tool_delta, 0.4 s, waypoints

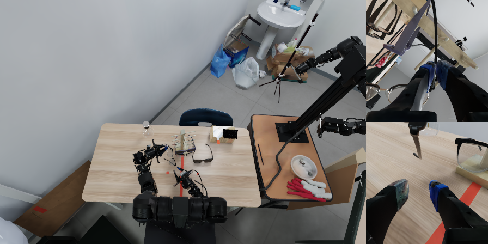R -14 1297 419, -61 13 78, 78 -1 62, 23. L -76 1166 529, 83 22 52, -19 -76 63, 3. Camera 1362, 2 85 53, 100 -3 0

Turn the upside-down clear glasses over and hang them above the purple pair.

R503500503500500500501 L500502500500500501497
